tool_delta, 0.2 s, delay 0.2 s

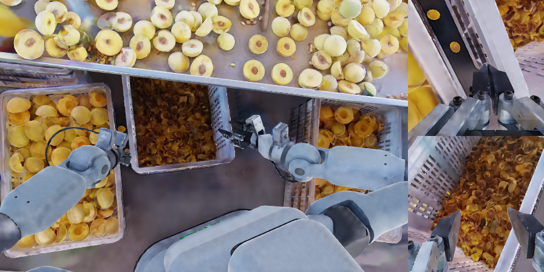R 251 1125 228, -60 67 44, 76 30 58, 52. L -70 1210 143, 27 94 21, 94 -20 -28, 3. Camera 1455, 15 97 17, 99 -16 0

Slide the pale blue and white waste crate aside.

R473538465509488494501 L494515513494501496501
